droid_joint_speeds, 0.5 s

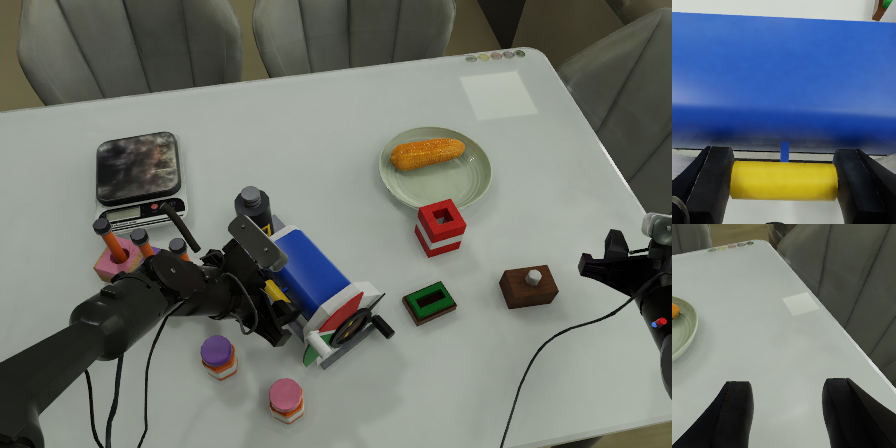R joints -26 68 -27 -7 -12 9, 317 -414 181, 85 -32 -43, -35 -93 -1, 34. L joints -27 108 -66 -51 29 76, 374 28 80, 31 -55 -78, -86 -50 1, 48. Camera 13 7 743, 57 -9 -82, -16 -99 0

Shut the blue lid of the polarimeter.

[0.00, 0.00, 0.00, 0.00, 0.00, 0.00, 0.65, 0.00, -0.01, 0.00, 0.01, -0.01, -0.01, 0.63]
